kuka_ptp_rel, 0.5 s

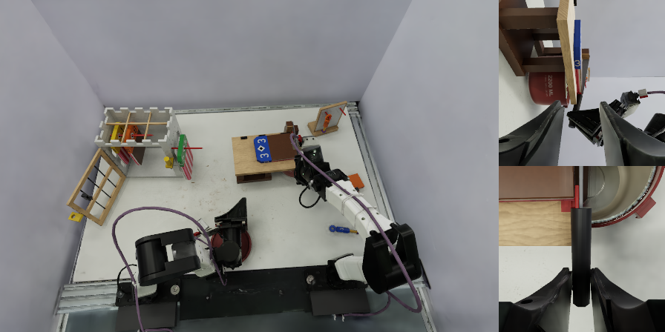R joints 15 80 52 -23 8 10, 340 -234 123, 65 3 -76, 5 -100 0, 16. L joints -77 113 31 84 -76 -88, 237 -12 144, 100 -1 0, 0 0 100, 34. Camera -99 -21 995, 49 -3 -87, -7 -100 -1

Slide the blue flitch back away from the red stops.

R: PTP_REL {A1 -0.11, A2 -0.45, A3 0.23, A4 -0.90, A5 -0.04, A6 0.01}
R: GRIP(35.5)
L: GRIP(34.2)
